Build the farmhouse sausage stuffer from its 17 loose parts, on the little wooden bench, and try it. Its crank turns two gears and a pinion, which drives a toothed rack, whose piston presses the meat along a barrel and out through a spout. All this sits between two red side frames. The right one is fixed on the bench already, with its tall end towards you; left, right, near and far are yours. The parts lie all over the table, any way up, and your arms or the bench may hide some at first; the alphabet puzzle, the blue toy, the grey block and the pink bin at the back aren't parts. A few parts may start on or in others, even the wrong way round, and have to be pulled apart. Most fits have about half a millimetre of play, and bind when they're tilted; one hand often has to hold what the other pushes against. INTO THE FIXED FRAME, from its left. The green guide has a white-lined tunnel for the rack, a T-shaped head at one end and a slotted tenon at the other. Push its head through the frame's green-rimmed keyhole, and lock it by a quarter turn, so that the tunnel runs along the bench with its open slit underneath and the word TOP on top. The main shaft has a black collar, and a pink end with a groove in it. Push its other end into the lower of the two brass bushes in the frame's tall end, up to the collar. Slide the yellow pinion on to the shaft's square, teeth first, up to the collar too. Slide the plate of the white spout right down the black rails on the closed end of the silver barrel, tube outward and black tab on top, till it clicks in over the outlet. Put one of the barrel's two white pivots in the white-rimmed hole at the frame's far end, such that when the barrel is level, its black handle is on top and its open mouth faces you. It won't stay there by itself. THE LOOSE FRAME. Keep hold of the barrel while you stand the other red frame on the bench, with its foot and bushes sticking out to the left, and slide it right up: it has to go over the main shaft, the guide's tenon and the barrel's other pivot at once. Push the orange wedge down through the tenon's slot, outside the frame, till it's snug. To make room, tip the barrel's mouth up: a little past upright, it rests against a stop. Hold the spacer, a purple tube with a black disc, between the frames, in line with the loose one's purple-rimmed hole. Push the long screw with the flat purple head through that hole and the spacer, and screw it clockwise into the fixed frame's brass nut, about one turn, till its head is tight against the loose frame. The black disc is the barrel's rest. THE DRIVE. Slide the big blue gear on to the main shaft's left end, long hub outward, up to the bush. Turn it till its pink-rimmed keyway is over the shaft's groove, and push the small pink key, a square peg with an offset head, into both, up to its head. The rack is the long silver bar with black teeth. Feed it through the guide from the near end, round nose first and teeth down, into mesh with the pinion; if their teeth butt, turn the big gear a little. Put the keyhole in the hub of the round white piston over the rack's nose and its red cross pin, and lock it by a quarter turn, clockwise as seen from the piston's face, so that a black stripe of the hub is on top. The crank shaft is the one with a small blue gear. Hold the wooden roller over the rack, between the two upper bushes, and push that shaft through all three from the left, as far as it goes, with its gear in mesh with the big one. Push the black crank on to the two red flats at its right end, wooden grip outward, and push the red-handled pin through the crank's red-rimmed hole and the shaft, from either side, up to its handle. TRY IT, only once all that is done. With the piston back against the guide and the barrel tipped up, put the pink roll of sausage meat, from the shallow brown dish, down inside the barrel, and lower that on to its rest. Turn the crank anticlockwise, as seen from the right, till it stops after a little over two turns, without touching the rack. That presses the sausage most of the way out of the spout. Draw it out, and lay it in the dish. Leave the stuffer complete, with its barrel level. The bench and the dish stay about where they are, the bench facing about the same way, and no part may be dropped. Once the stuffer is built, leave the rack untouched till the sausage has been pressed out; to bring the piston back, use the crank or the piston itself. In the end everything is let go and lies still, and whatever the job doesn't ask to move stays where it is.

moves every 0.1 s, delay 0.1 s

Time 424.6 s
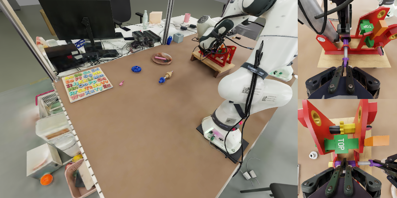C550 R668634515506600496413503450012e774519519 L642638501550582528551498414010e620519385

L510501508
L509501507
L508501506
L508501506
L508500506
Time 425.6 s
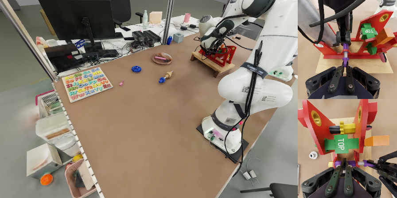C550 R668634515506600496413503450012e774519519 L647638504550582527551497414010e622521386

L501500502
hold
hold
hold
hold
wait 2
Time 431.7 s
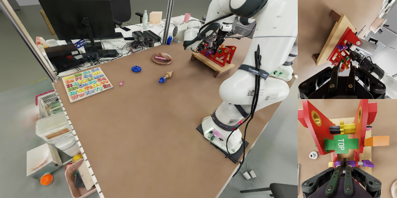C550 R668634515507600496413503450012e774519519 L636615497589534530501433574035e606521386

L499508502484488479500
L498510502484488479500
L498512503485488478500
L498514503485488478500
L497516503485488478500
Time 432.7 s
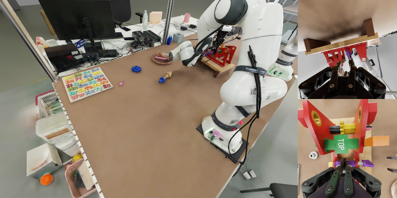C550 R668634515507600496413503450012e774519519 L636632496589511544459481589035e600531396

L496505506495493488500
L495502506496494490500
L495501506497494491500
L495501505498494491500
L496501505498494492500
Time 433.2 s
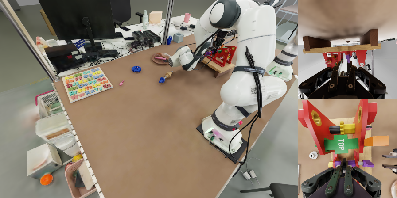C550 R668634515507600496413503450012e774519519 L635637496588506548453494588035e598536398

L496501505499495492500
L496498505500496494500
L496495506501496495500
L495493506502496496500
L495492507502496497500
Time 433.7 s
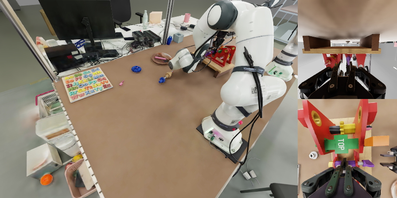C550 R668634515507600496413503450012e774519519 L635640495587504549451500587035e597538400

L496492506502497497500
L496492506503497497500
L496492506503497497500
L496492506503497497500
L496492506503497497500
L496492506503497497500
L495493506503497498500
L496495505502497498500
L497497503
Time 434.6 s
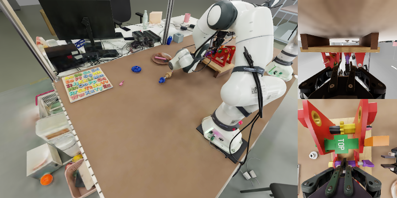C550 R668634515507600496413503450012e774519519 L635638496586502550450501586035e597538400

L499498502
L499498501
L499498501
hold
hold
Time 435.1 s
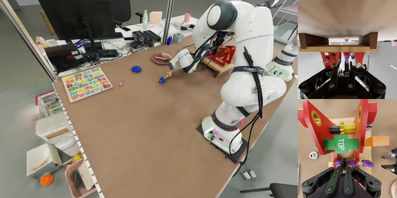C550 R668634515507600496413503450012e774519519 L634638497586501551449501586035e597538400

L508499506497500498500
L516500510493501496500
L516500510493501496500
L517502513494501498500
L515505515495500500500
L515506516496500501500
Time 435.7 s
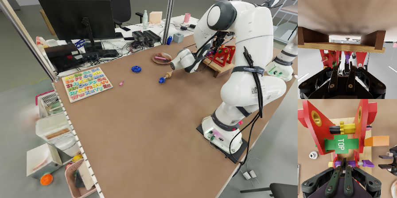C550 R668634515507600496413503450012e774519519 L639636498586498551449507586035e598538400

L512507515496500502500
L511508514497500503500
L510508513497500503500
L510507513497500503500
L509507512497500503500
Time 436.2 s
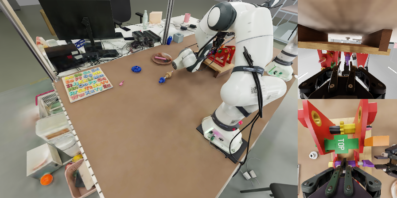C550 R668634515507600496413503450012e774519519 L643636500586497551449509586035e599539401

L509507512497500503500
L509507512498500503500
L507508511498500503500
L505508510498500503500
L503508509497500504500
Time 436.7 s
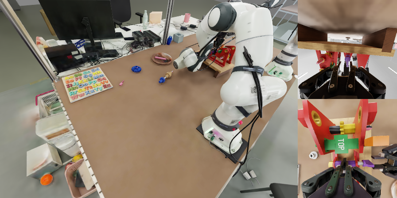C550 R668634515507600496413503450012e774519519 L645636502586497551449509586035e600539401

L502508509497500504500
L503507508498500504500
L503506508498500503500
L503506507498500503500
L503506507498500503500
L503507507498500503500
L503507507498500503500
L503506507498500503500
L503506508498500503500
L503506508498500503500
L503506508498500503500
L503506507498500503500
L503507507498500503500
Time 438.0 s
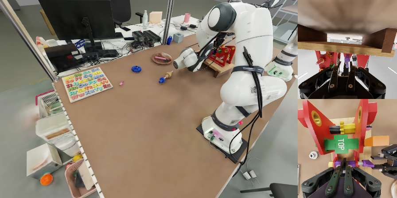C550 R668634515507600496413503450012e774519519 L645636502586498551449509586035e600539401

L503506506498500503500
L502505506498500502500
L501505505498500502500
L501505505
L501505505
L501505505
L501505505
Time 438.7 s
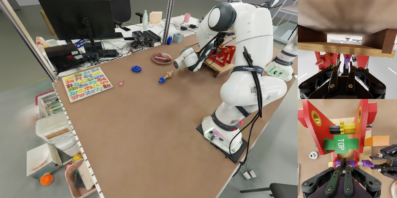C550 R668634515507600496413503450012e774519519 L646636503586499551449510586035e600540401

L501504504
L500503503
L499502501
hold
hold
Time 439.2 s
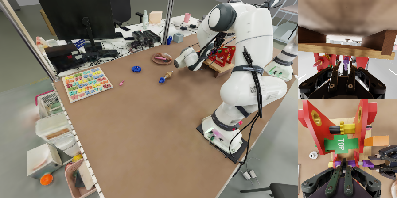C550 R668634515507600496413503450012e774519519 L646637504586500551449510585035e601540402

hold
L498500499500500501465
L499500499500500501465
L500499499500500500469
L500499499500500500479
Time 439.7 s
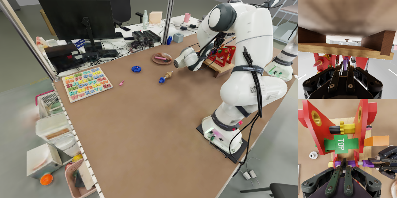C550 R668634515507600496413503450012e774519519 L646638504586501551449510585016e601540402

L500499499500500500489
L500499499500500500491
L500499499500500500491
L500499499500500500491
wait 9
L499499499500499500491
L500499500
L501499500
L502499501
L503499501
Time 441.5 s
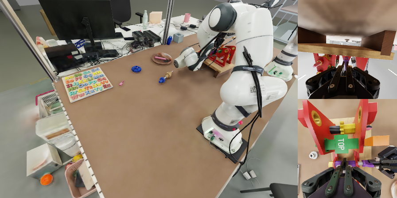C550 R668634515507600496413503450012e774519519 L646638504586501551449510585009e601540402

L503499501
L503499502
L504499502
L504499502
L504499502
L504499502
L504499502
L504499502
L504499502
L504499502
L504499502
L504499502
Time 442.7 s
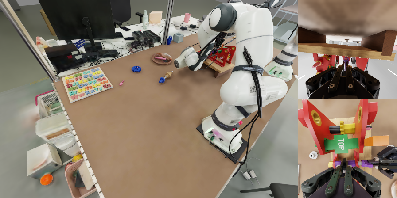C550 R668634515507600496414503450012e774519519 L647638505585501552448510585009e602540402

hold
L497499499
L495499498
L495499498
L495499498
R501500500500500500514 L496499498
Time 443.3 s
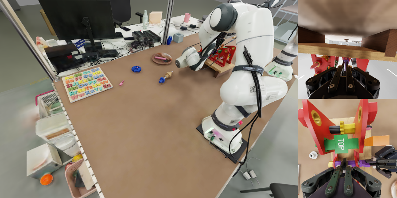C550 R668634515506600496414503450012e774519519 L649638506585501553448510585009e603540402

R501500500500500500513 L496499498
R501500500500500500513 L496499498
R500499497500500500505 L497499498
R500499494 L498499498
R499499494 L499499499
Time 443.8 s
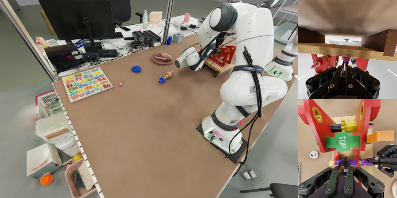C550 R668634516507600496413504451025e774519520 L648638505585501552448510585009e602540402

R499499494
R499499494
R499499493
R499499493
R499499493
R499499493
R499499493
R499487494
R498476496
R498465499
R497456501
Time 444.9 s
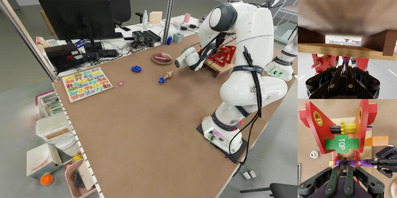C550 R668632515507600497414504450025e775519519 L648638505585502552448510585009e602540402

R497453501
R498453500
R499466500
R500479500497500500500
R500490499497500500500
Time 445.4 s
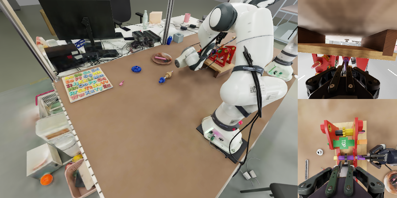C550 R667618516506600499414505450025e778516516 L648638505585502552448510585009e602540402

R500495499496500500500
R500496499496501500500
R500496499496501500500
R500496498497501500500
R500496498497500500500
